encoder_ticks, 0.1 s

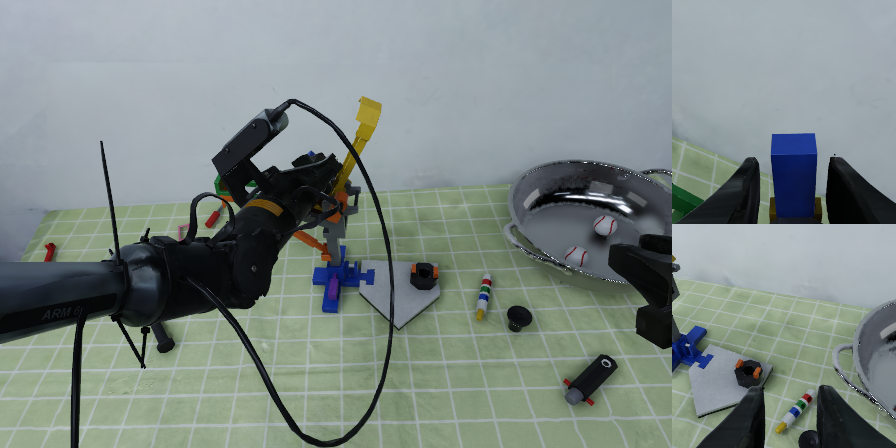R joints 24 35 -31 -16 26 17, 234 -218 277, 87 27 -42, 30 -96 0, 20. L joints -34 100 -54 -29 -33 -21, 451 65 219, 93 -30 -21, -10 -76 65, 28. Camera 13 14 547, 71 4 -70, 0 -100 -7
2325,2447,1691,1871,2340,2240,20,1665,3182,1430,1715,1669,1809,28

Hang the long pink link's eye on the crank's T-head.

2325,2447,1691,1871,2340,2240,21,1667,3173,1437,1719,1670,1807,29
